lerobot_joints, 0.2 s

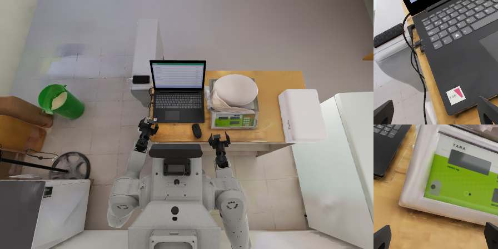R joints 46 -15 -2 140 5 -29 -3, 356 -251 154, 92 -1 -40, 11 -95 30, 89. L joints -27 21 -4 -132 -5 39 6, 446 215 149, 88 -12 -46, -29 -90 -32, 81. Camera 46 -36 1338, 30 0 -95, 1 -100 0
{"right_j1.pos": 45.5, "right_j2.pos": -14.6, "right_j3.pos": -1.6, "right_j4.pos": 139.8, "right_j5.pos": 4.8, "right_j6.pos": -29.3, "right_j7.pos": -2.8, "right_grip.pos": 99, "left_j1.pos": -27.4, "left_j2.pos": 21.0, "left_j3.pos": -4.1, "left_j4.pos": -132.3, "left_j5.pos": -5.3, "left_j6.pos": 39.5, "left_j7.pos": 5.9, "left_grip.pos": 90}

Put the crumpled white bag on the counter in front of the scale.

{"right_j1.pos": 45.5, "right_j2.pos": -14.6, "right_j3.pos": -1.6, "right_j4.pos": 139.8, "right_j5.pos": 4.8, "right_j6.pos": -29.3, "right_j7.pos": -2.8, "right_grip.pos": 99, "left_j1.pos": -21.5, "left_j2.pos": 27.3, "left_j3.pos": -7.7, "left_j4.pos": -132.4, "left_j5.pos": -6.6, "left_j6.pos": 42.7, "left_j7.pos": 11.4, "left_grip.pos": 79}
